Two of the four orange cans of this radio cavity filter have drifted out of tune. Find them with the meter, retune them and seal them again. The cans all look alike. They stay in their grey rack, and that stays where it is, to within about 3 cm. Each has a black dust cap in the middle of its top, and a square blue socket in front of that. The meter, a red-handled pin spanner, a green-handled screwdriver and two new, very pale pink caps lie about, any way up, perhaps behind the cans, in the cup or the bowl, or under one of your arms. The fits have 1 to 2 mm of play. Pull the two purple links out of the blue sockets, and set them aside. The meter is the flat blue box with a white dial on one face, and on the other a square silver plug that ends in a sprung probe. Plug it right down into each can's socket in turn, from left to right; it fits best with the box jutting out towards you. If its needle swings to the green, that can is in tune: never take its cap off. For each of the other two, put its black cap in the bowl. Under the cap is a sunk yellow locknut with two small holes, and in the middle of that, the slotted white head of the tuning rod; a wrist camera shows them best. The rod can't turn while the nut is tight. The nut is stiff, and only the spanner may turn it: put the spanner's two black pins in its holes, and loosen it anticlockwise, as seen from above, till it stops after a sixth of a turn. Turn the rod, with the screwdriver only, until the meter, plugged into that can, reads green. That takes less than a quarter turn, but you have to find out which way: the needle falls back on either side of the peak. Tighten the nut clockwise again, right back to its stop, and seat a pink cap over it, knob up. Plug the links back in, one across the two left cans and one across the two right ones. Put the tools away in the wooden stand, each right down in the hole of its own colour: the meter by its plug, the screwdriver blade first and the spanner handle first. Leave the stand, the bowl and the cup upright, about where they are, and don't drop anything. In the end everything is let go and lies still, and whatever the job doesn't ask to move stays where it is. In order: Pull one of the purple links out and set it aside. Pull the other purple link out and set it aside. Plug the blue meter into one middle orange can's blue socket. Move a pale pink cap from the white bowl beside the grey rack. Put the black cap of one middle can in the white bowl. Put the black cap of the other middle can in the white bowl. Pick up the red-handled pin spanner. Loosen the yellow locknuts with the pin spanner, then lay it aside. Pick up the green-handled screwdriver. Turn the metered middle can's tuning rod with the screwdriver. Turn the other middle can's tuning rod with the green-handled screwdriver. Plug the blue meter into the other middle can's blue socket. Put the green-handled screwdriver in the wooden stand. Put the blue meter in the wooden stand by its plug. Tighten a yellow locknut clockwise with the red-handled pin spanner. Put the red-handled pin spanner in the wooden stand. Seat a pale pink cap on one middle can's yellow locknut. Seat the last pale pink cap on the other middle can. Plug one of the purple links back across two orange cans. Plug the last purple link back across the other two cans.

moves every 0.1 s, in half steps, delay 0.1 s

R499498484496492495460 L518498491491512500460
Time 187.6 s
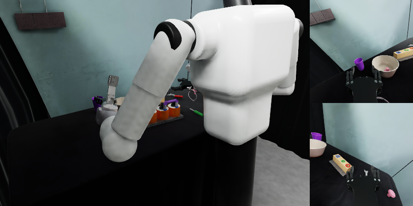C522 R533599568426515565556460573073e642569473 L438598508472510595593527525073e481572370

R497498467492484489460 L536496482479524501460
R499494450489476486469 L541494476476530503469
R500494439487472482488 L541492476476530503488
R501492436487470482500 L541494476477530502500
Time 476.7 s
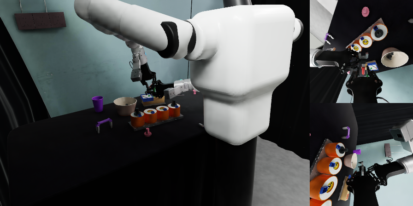C522 R492587502408524531478403510007e624542504 L498583512526593527404522517029e460493423

L455450470504498500500
L444478465
L439498460504498497500
L436508458504498497500
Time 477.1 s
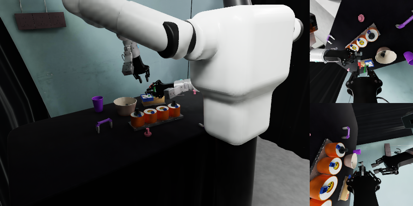C522 R492587502408524531478403510007e624542504 L489576506527592530404522518029e456489414

L454506472e489492465
R503500508495502502494 L457504474503498499500e492490467
R504500518489502504494 L445506467504500500500
R508502524487504504494 L432508461
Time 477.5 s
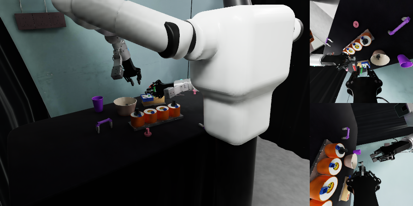C522 R492587503407524530480403515007e625542504 L477577498528591532404522519029e452489404

R507502522492504503494 L455506473503496499500
R508502524488502505494 L455504473
R510502534480504508494 L446506466504498500500
R513502545478506507494 L434508462505496498500
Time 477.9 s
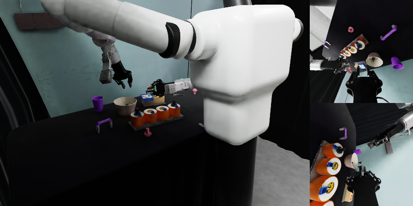C522 R493587507407523529483404523007e628542503 L469578493528590534404522518029e449491397

R510500530486504506494 L455506473
R511500539482504509494 L463504479e490520470
R515504550470506511494 L461502480503498499500e491522469
R519504568467508512494 L473504486
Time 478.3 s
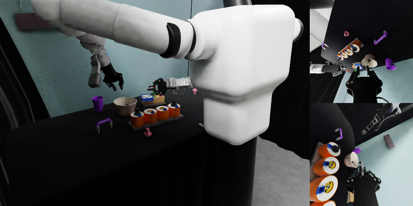C522 R494587514406522527490409539007e631542502 L460579487528589536404523518029e448493390

R518502565467508512494 L488502496
R520504566465508511494
R519504564465506511494 L496502498
R518504565467506512494
